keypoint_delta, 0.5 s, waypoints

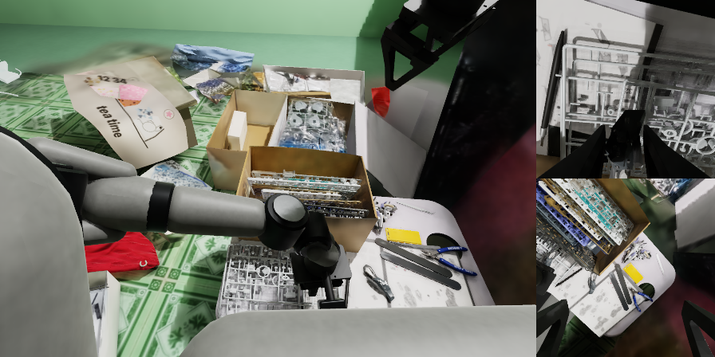R 206 164 377, -2 96 29, 76 -18 63, 89. L 91 541 220, 0 100 -1, -100 -1 -9, 30. Base. Camera 615, 0 72 69, 100 1 0

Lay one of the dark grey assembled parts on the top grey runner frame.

R500500500500500500500500500 L386494525509500508494499494 B500500500
